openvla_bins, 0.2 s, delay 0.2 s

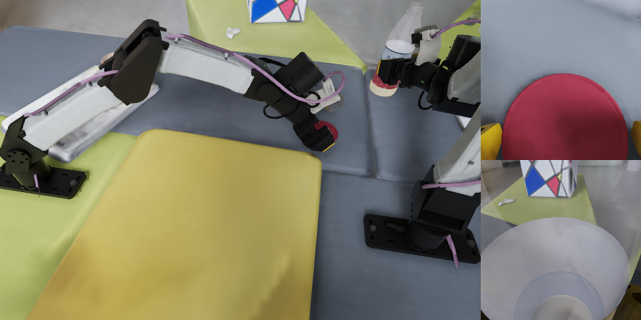R 386 -246 791, -32 -56 76, 95 -23 23, 66. L 200 -77 807, 67 36 65, 25 72 -65, 93. Camera 558, 0 -67 -74

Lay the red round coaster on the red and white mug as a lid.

128 128 128 128 128 128 164 128 128 128 128 129 128 240
